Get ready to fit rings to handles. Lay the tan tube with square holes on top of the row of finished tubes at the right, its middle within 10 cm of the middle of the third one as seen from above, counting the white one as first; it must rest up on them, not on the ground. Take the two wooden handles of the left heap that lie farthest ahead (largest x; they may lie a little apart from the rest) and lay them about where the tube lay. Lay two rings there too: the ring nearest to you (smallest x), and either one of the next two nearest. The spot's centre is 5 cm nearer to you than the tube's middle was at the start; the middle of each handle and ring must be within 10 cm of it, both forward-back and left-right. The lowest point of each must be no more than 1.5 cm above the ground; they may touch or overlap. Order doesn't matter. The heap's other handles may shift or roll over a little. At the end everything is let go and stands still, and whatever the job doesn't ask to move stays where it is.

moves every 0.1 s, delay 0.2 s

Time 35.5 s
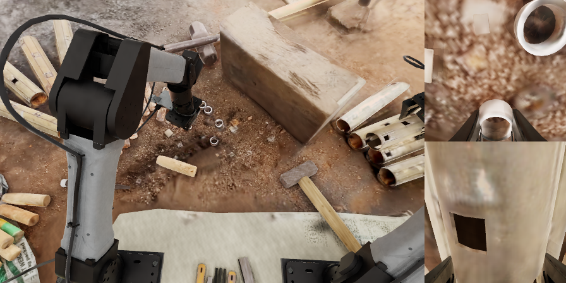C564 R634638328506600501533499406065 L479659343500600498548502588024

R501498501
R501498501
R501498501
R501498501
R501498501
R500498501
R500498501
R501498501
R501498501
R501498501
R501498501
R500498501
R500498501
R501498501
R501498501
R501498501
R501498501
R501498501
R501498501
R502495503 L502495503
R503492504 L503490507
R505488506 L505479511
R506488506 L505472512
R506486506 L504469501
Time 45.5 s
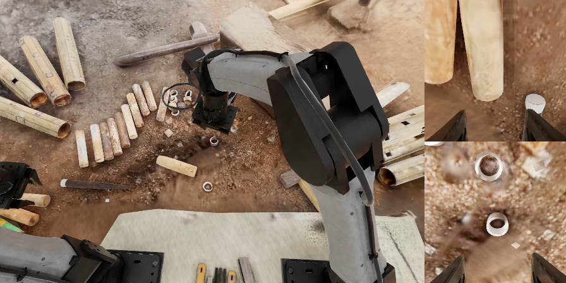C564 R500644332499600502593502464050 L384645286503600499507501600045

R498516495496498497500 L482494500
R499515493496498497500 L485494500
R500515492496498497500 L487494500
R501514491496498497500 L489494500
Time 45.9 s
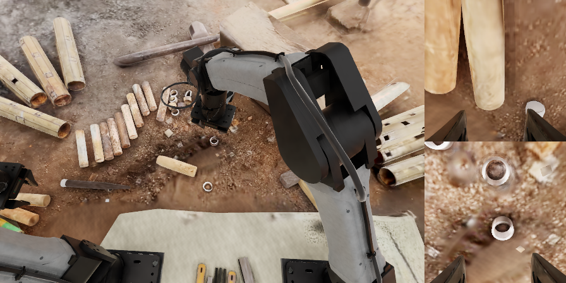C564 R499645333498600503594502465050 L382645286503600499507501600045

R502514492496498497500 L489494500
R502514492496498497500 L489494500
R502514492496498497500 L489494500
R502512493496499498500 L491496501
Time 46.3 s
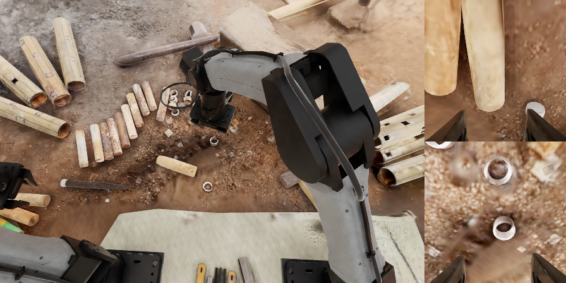C564 R499645333499600502594502465050 L381645286503600499508501600045

R501507495 L496498500
R500502498
hold
hold
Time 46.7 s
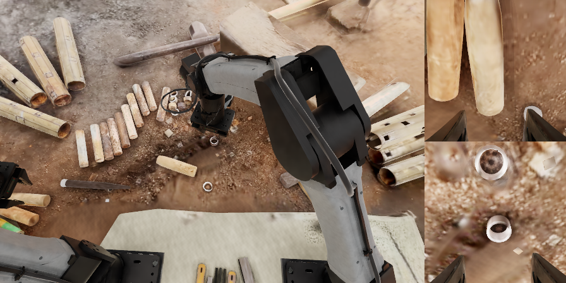C564 R499648331501600499594499466050 L379644286501600500508500600045

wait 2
R502509496 L504511497500499500500
R504516493 L507520494
R507518491 L511522492499498499500
R507519491 L515524490498498497500
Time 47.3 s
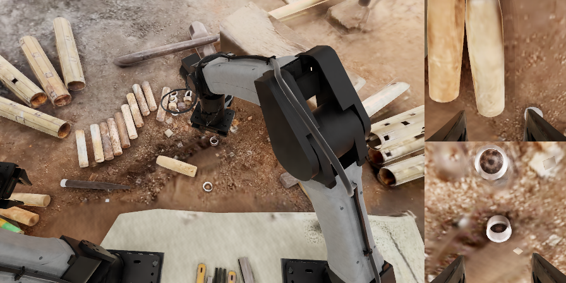C564 R499649331501600499594499466050 L378645286500600500508500600045

R505518494 L511523493499498498500
R504518495 L509522494
R505518494 L510519494499498498500
R504516494 L510516495499498498500
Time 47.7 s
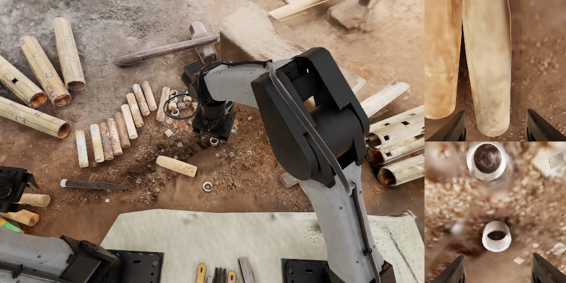C564 R500653330500600499594500466050 L379651285500600500507500600045

R504513495 L509513495499498498500
R503511497 L508512496499498498500
R502511499 L506511498
R500512501 L503511499
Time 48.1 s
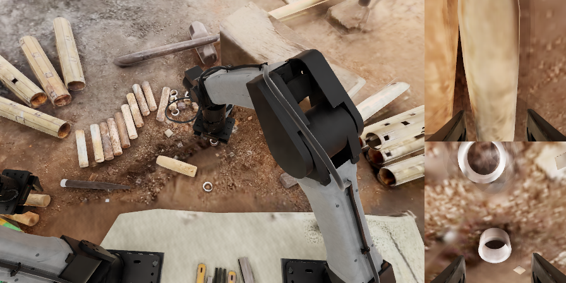C564 R500656330500600499594499466050 L380655284500600500507500600045

R498509503 L502509500
R497504505 L501506501
R497500505 L499502502
R498500504 L498501502
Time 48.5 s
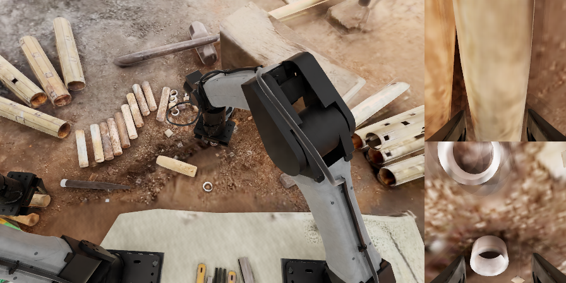C564 R500660329502600497594497466050 L381657284503600498507501600045

R498500504 L499501502
R499500503 L499501502
R499500503
hold
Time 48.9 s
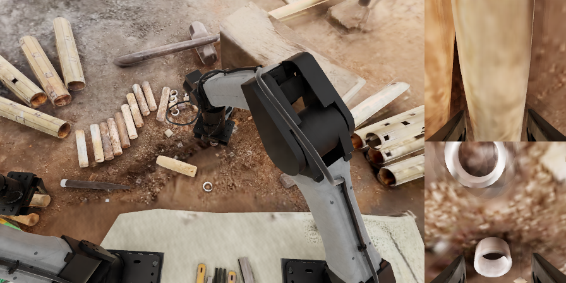C564 R500660330501600497594498466050 L381657284502600499506501600045

hold
hold
L502501500
L502501500
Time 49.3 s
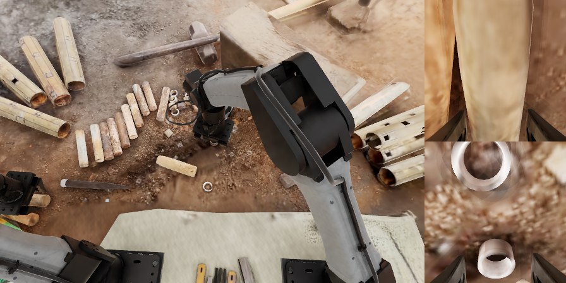C564 R500660330501600498594498466050 L380658284501600499505501600045

L502501500
L502501499
L502501499
L502501499
L502501499
L502501499
L502501499
L502501499
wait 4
R500500500500500500460 L500500500500500500460
R500500500500500500460 L500500500500500500460
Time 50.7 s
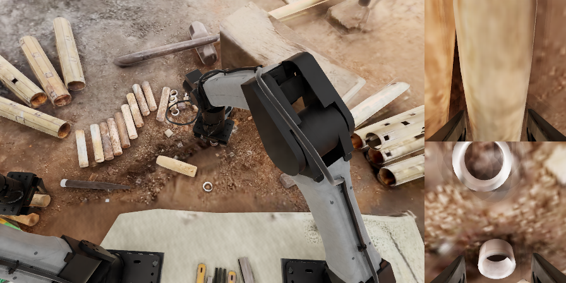C564 R500660330501600498594498466050 L380658284502600499505501600045

R500500500500500500472 L500500500500500500471
R500500500500500500476 L500500500500500500471
R500500500500500500476 L500500500500500500471
R500500500500500500476
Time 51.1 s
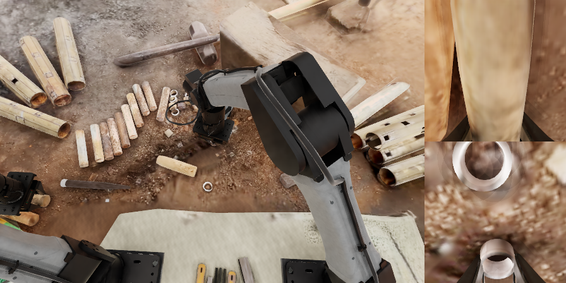C564 R500660330501600498594499466024 L380658284502600499505501600030

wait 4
R498495503 L497495502
R496490506 L494490504
R494480509 L489479507
R493472510 L484470510
R495467501 L489462511502500504490
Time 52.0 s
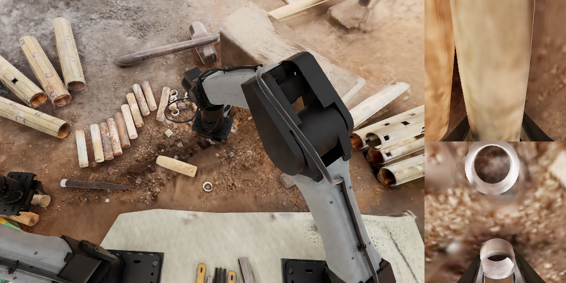C564 R499658331501600498594499466024 L381657284504600498505502600030

R496465493 L497456509503501505490
R499467478 L509458506504502506490
R497464470503500501490 L518465506504502506490
R494473464503500502490 L531478503502502503490
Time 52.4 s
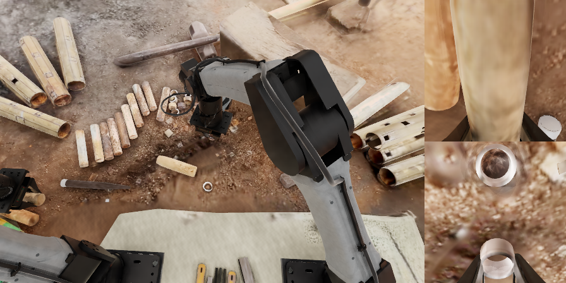C564 R499652331502600496594497467024 L382649284505600497506503600030

R492484463503501502490 L537486502501502502490
R494502468502503501490 L538489503
R495514473501503500490 L536490505502501502490
R497519484501504500490 L533490507502501503490
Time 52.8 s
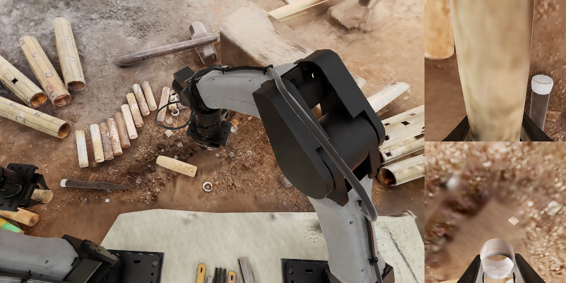C564 R497648320501600497595498470024 L393644284504600497510502599030

R500522490500503500490 L533491508503500503490
R502522494500503499490 L534491508503500503490
R505524491498503498490 L534492508503500503490
R506516491497502497490 L534493508503500503490
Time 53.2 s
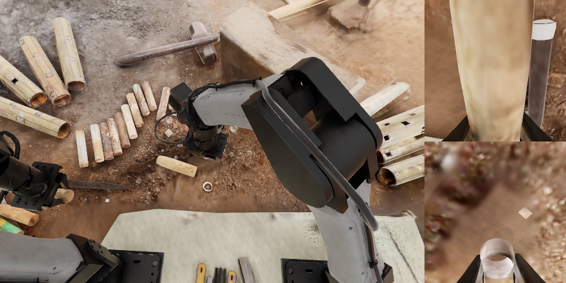C564 R494654317499600500595501469024 L406644284504600496514503599030

R505508492498502498490 L534493508503499502490
R503503494 L535494508503499502490
R503502494 L535494508503499502490
R503502494 L536494507503498502490
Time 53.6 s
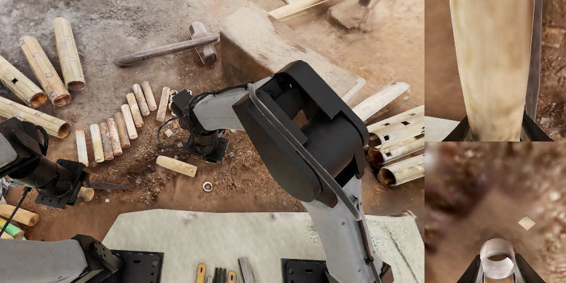C564 R495659316500600499595500468024 L419643285503600496518503598030

R503502494 L536494507503498501490
R502501496499501499522 L537495506503497501490
R501500497500501499522 L537495505502497501490
R500499498500500500517 L538495505502497501490
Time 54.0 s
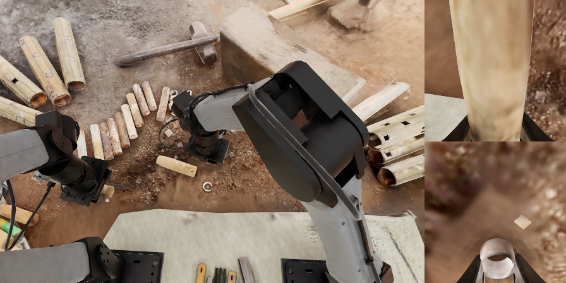C564 R496659315501600498594499467026 L432643287502600497523503597030

L537495505503497500490
R498494503 L537495505503496500490
R495488507 L538495504502496500490
R493478510 L539495505502496500490
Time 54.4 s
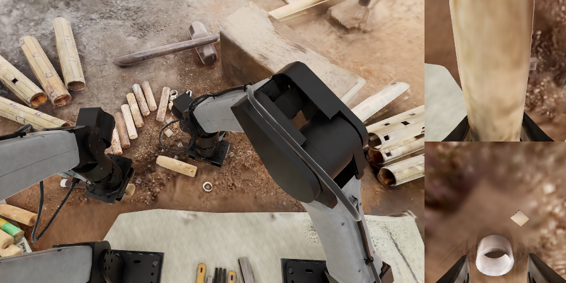C564 R496660314501600498594498467045 L445643288501600497527503596030

R491468515 L539495507502496500490
R500464513503500502500 L539495510502496500490
R510460510504500503500 L540494513503496499490
R520460507504500503500 L540497513504496499490
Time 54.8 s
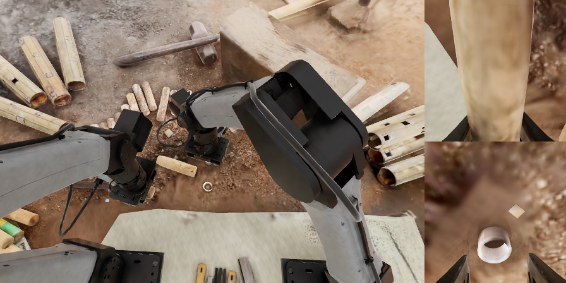C564 R496656314503600495594495467045 L458643287499600496529504595030

R530464504503499502500 L540500513504497499490
R537471503 L535510512503497499490
R537476502 L528517512503497498490
R526481503502497501500 L517513509502497499490
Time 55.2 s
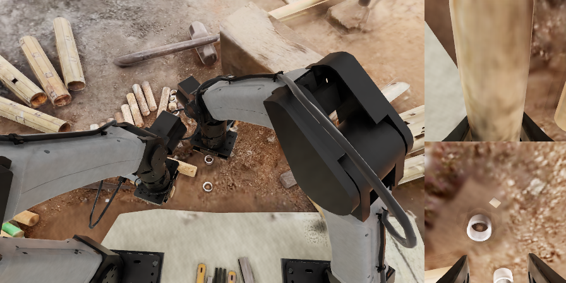C564 R502647314502600497594498465045 L470645288499600496531504595030

R522482503502497501500 L510511506501497499490
R521483501502497501500 L508510506
R522483501502498501500 L506511505
R519484502502498501500 L504510501
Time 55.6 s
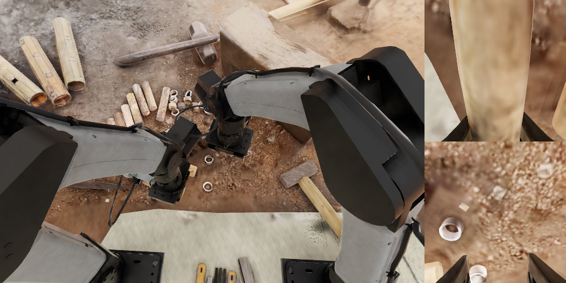C564 R510643314502600497594497465045 L475651290499600498529503596030

R516485503502498501500 L503507500
R514487502502497501500 L502506498
R513487502 L502505499
R512487502 L502504498
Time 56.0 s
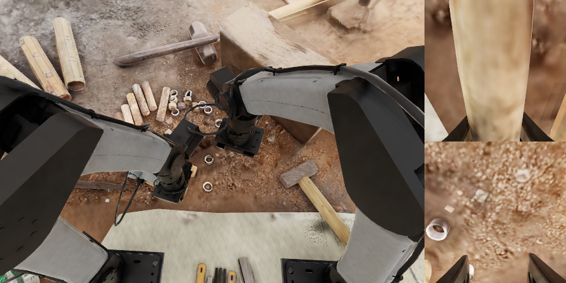C564 R515641313501600497594498465045 L475655291500600498528502596030

R511488503 L501504498
R512488503 L501504499
R510489502 L502503499
R508490502 L502501499
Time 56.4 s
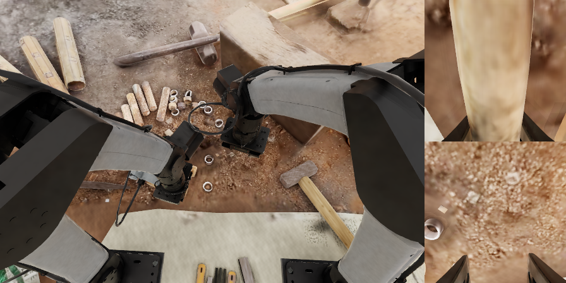C564 R518640313501600498594498466045 L475657291500600499528502596030

R505490502
R504491502 L502499499
R504491503 L502499499
R504491503
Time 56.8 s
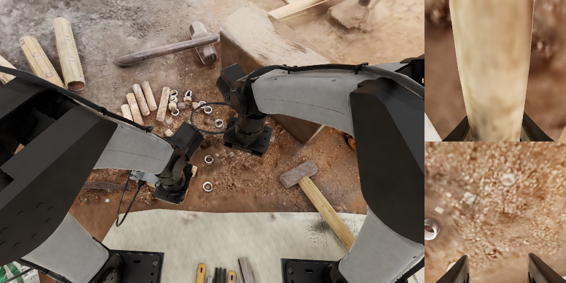C564 R519639313501600498594498466045 L475657291500600498528502596030

R503492503
R502495502
R501498501
hold
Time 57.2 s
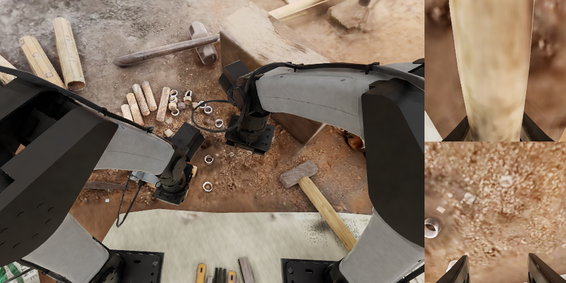C564 R520637313500600499594499467045 L476657290500600498528502596030

hold
hold
L500499501500500500524
L500499501501500500524
